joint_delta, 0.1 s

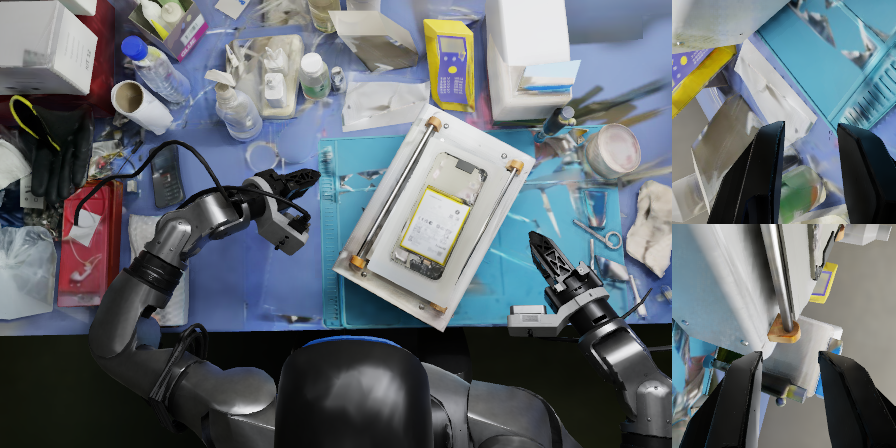R joints 48 -50 -36 -34 -35 -34 8, 188 -218 150, 82 40 -41, 33 26 91, 23. L joints -47 72 -45 -5 22 -30 -27, 295 84 91, 37 -66 -65, -31 58 -76, 23. Camera 145 -12 847, 11 8 -99, -3 -100 -8

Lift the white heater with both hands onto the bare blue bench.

R496518510520418419424499 L460455503588546354580500
